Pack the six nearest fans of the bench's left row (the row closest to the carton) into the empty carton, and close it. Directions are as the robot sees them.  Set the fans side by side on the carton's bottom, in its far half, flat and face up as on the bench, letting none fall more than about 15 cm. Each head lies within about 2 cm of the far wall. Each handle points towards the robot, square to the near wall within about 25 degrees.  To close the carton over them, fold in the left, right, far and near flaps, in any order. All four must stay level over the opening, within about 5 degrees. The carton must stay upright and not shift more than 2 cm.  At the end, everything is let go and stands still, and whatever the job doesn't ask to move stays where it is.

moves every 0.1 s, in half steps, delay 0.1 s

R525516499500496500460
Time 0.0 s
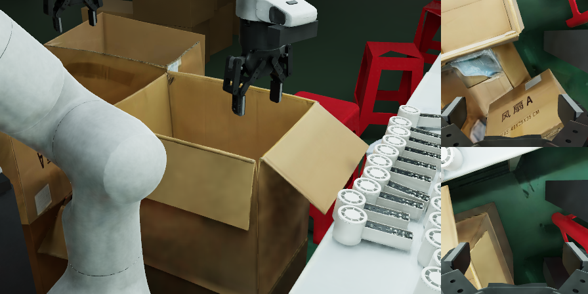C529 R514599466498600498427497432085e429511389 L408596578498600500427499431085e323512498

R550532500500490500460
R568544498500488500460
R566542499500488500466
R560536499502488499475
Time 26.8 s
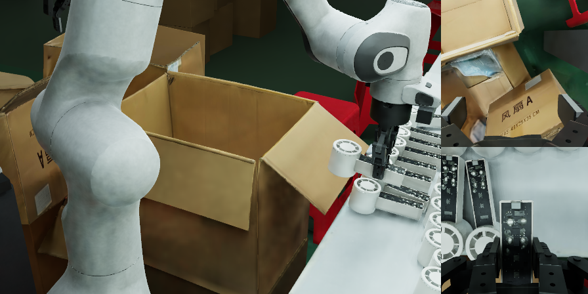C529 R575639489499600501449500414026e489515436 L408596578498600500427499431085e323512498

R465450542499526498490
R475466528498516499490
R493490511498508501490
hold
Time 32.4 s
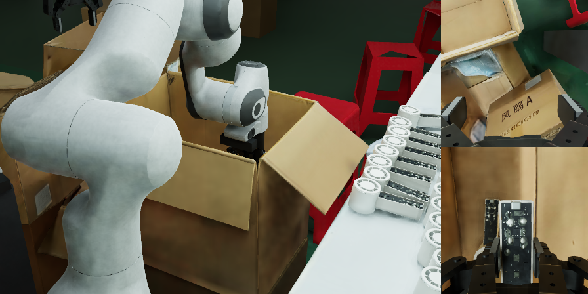C529 R517699565501600502414500552026e480560485 L408596578498600500427499431085e323512498

R496568516501504498490
R498568515
R500568515
R502568514
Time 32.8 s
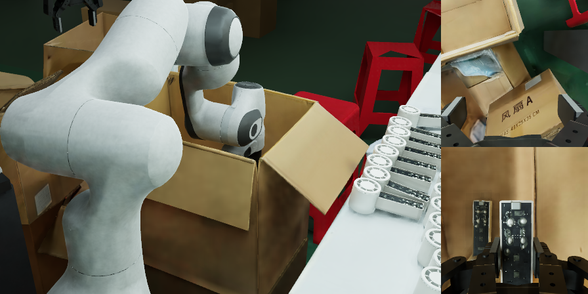C529 R516714567501600502415500553026e480573488 L408596578498600500427499431085e323512498

R506570513502502499490
R505566511
R505538509
R505528509
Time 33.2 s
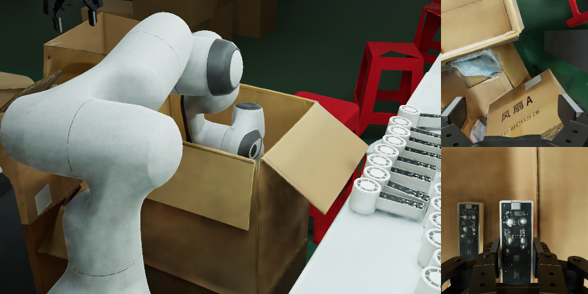C529 R517729569502600503416500554026e481588489 L408596578498600500427499431085e323512498

R505526509
R504538507
R504536505
R504520505
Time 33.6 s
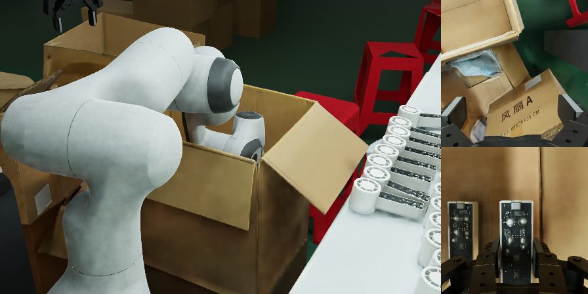C529 R517736570501600503416500554026e481596488 L408596578498600500427499431085e323512498

R504504505
R503506503
R502512501
R502516501
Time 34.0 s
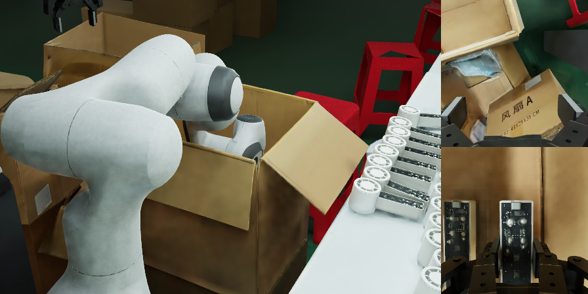C529 R517737571501600503416500554026e481600487 L408596578498600500427499431085e323512498

R503516503
R503506503
R503504503
R502506499
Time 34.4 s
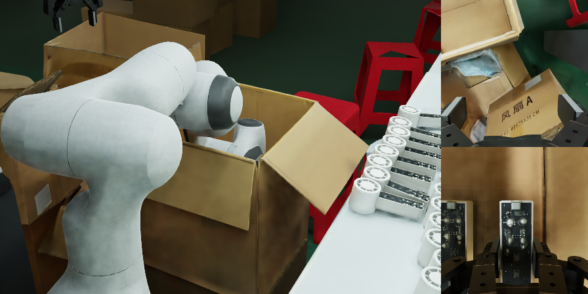C529 R518739571501600503416500554026e481603486 L408596578498600500427499431085e323512498

R500506500
hold
R501498504499500498514
R501498502499500498512
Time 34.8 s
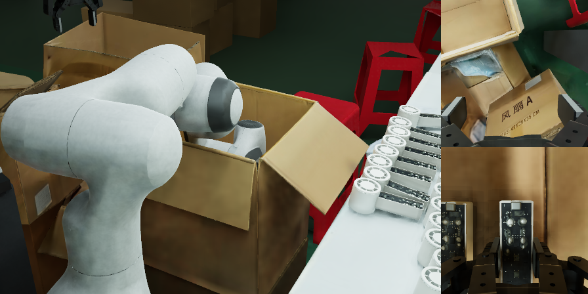C529 R518740571501600503416500554026e481604486 L408596578498600500427499431085e323512498

R500498500499500498512
R500500500500500500505
hold
hold
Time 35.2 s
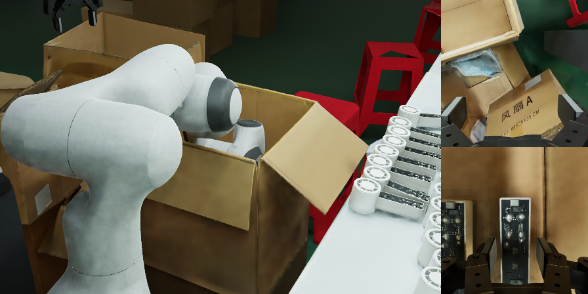C529 R518740571502600503416500554038e481601487 L408596578498600500427499431085e323512498

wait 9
R498452494
R499402490500498500500
R501366483498494501500
R502374480498490501500
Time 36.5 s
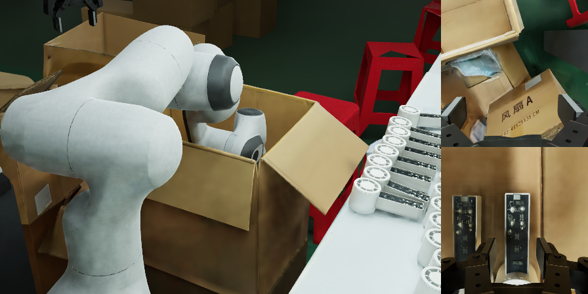C529 R518727571502600503415500553038e481590488 L408596578498600500427499431085e323512498

R506394477498488501500
R510394476500488500500
R511382480500488500500
R508382479498488501500
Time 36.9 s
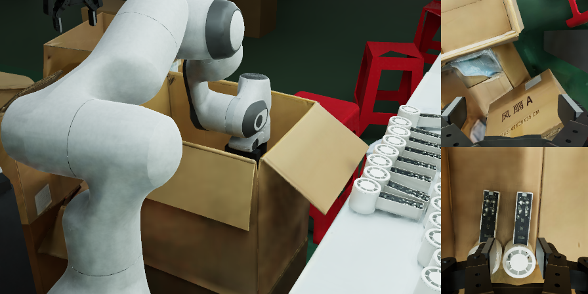C529 R520703568501600502411500546038e481566486 L408596578498600500427499431085e323512498

R506388479498488501500
R507390481498488501500
R509386481498488501500
R509384481498488501500
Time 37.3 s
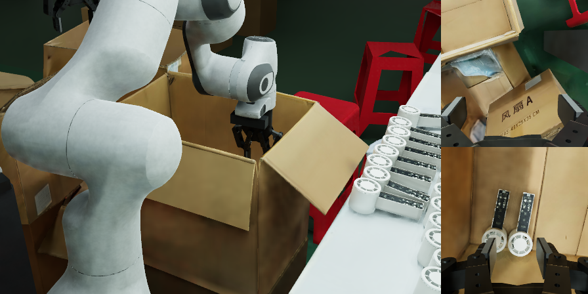C529 R522679564501600501407500538038e480547479 L408596578498600500427499431085e323512498

R509386481498488501500
R511388480498488501500
R516390476498486499500
R520392471499482498500
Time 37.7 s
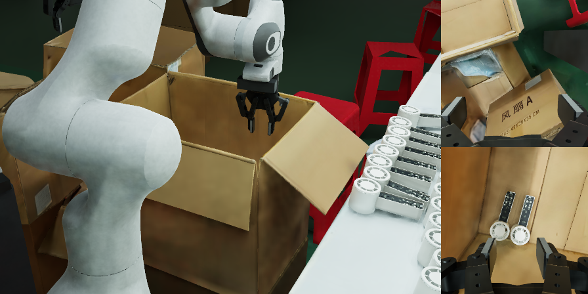C529 R525651561500600500404500528038e478531468 L408596578498600500427499431085e323512498

R536412454500474500500
R551430441498466501500
R559464438498466501500
R549484448500468500500
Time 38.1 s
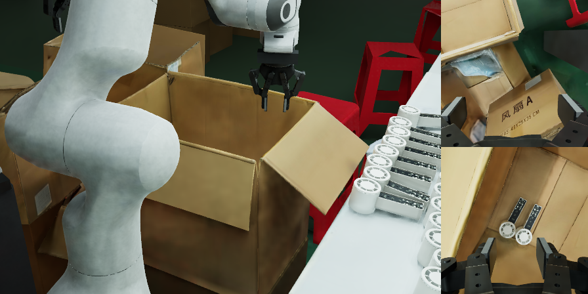C529 R533636552500600500400500509038e478523459 L408596578498600500427499431085e323512498

R532496461500474500500
R538498459500474500500
R545494455501472498500
R541498456500476500500
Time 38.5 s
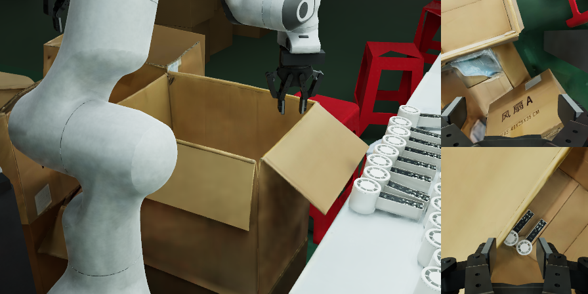C529 R542635543500600500401500488038e480521454 L408596578498600500427499431085e323512498

R539500455500474500500
R539500457500470500500
R541500456501476498500
R543500456501476498500
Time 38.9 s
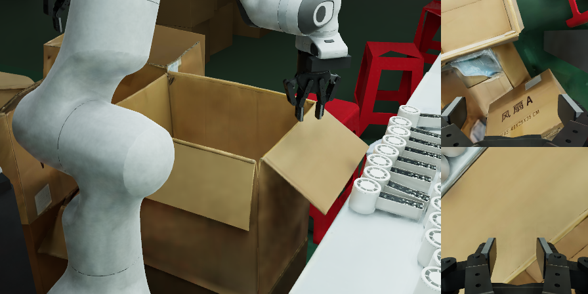C529 R551634533499600500405499469038e483519450 L408596578498600500427499431085e323512498

R541502456500472500500
R538502459500476500500
R545504455500476500500
R541504456500470500500
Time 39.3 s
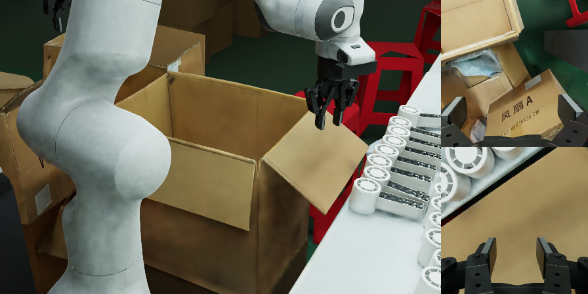C529 R561635523500600500414500450038e486519447 L408596578498600500427499431085e323512498

R538506459500474500500
R543506456500476500500
R544508458502472499500
R541508463501474498500
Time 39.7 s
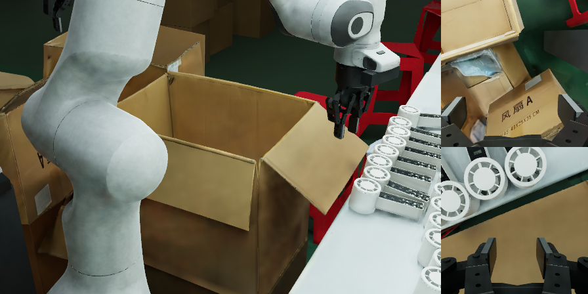C529 R568635515499600500424499435038e489519444 L408596578498600500427499431085e323512498

R544510458500474500500
R542510458500470500500
R542510460500476500500
R544508460500478500500
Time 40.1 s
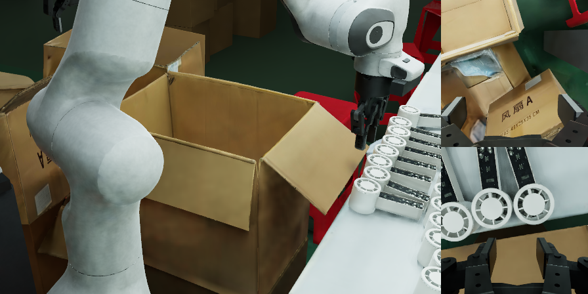C529 R577637505499600500438500421038e492520442 L408596578498600500427499431085e323512498

R538508466500476500500
R536508466499478498500
R526506475499484498500
R518506484500488500500
